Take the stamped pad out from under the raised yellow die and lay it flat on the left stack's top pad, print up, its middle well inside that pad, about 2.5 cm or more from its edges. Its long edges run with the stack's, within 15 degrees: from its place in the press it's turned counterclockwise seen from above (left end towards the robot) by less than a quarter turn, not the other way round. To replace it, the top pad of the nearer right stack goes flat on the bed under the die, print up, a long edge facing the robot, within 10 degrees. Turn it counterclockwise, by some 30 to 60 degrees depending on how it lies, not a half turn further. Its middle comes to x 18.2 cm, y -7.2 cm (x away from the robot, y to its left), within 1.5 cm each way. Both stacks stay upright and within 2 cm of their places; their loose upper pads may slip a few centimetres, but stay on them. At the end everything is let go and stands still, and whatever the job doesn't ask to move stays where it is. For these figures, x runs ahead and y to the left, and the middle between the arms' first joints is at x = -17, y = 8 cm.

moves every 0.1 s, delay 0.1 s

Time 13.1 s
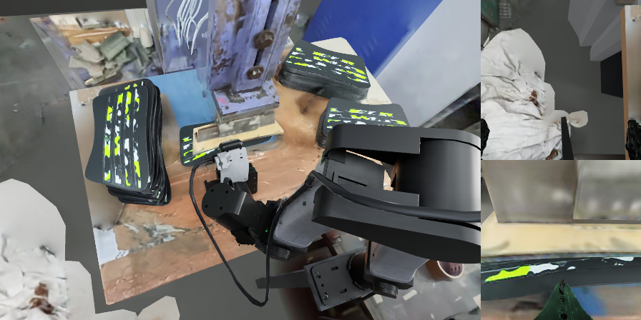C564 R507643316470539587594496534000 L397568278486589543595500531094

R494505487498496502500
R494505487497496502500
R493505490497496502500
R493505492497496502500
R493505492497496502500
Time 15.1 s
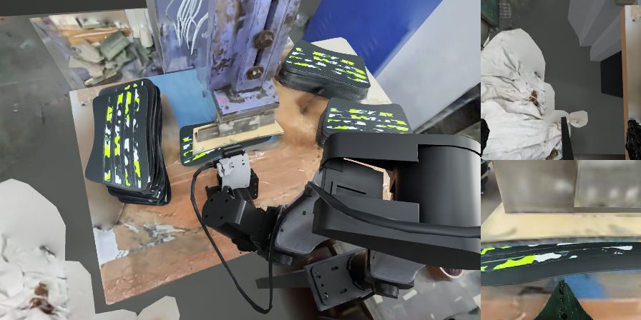C564 R507643313470539587594498534000 L397568278486589543595500531094

R495491492498496500500
R496487491498496501500
R496487494499498502500
R495487499500500504500
R487486502501495505500
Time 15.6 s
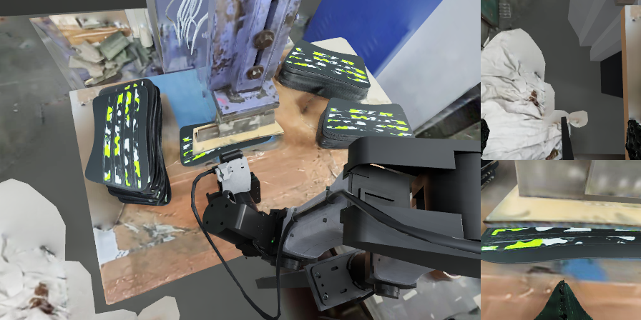C564 R507643310468544584592494539000 L397568278486589543595500531094

R480485501501489504500
R474483500501483504500
R470483499500480504500
R471483500500483506500
R470484502500486507500
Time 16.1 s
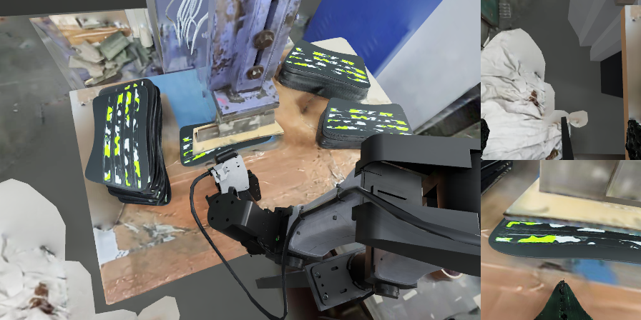C564 R504643309459548578585490551000 L397568278486589543595500531094

R473484504501489507500
R474484506501490507500
R475485508502492507500
R476486510502494507500
R477487512502496507500
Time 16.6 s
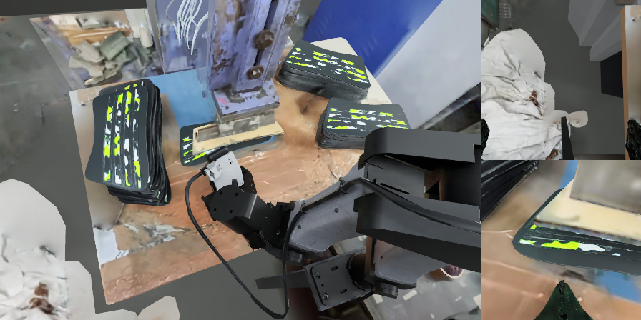C564 R501643308452550572580491559000 L397568278486589543595500531094

R479487513503498507500
R483487512503499507500
R486487511503500507500
R488487510503501506500
R488487510504501506500
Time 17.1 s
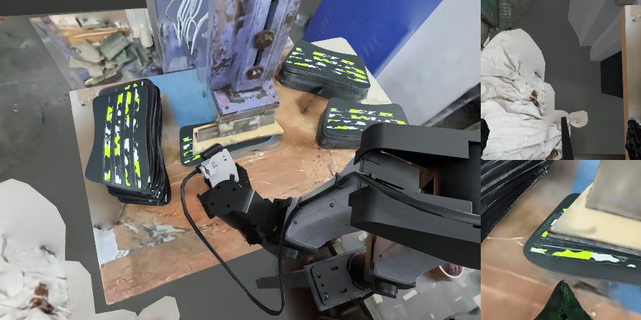C564 R499643309450550571579492561000 L397568278486589543595500531094

R488487510504501506500
R490487510504501506500
R493487508503501505500
R495488506503502505500
R496488505503502505500
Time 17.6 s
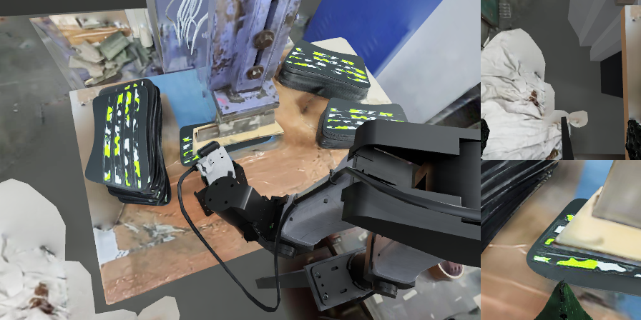C564 R497643310449549570578493562000 L397568278486589543595500531094

R496488505503502505500
R495489504503502505500
R496489504502502505500
R497491504502502504500
R499493503502501502500
